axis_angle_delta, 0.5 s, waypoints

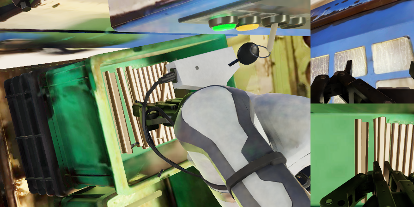R 531 -468 138, 15 8 -99, 52 -86 1, 11. L 352 264 409, 49 -2 -87, 0 100 -3, 88. Camera 292 91 817, 28 -63 -73, 16 -71 68

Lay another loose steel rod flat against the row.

right position: -3.7 5.7 -1.1; rotation: 0.85 0.14 -0.51 0.9; gripper: 0.0
left gripper: 8.8
